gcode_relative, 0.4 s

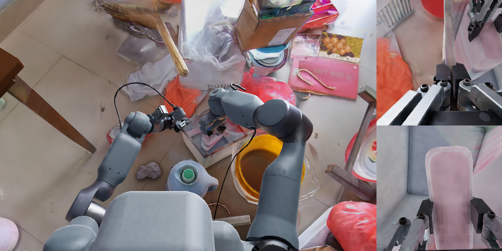R 526 -157 135, -1 0 -100, 76 66 0, 39. L 557 -50 182, 33 -69 -65, -88 -47 6, 4. Camera 39 -39 1431, 37 0 -93, 1 -100 0

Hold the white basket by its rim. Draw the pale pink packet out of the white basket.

T1 G91 G1 X1.3 Y0.5 Z52.8 A0.0 B0.0 C0.0 S0.0
T2 G91 G1 X0.0 Y-0.5 Z0.1 A-0.1 B0.0 C0.1 S0.0
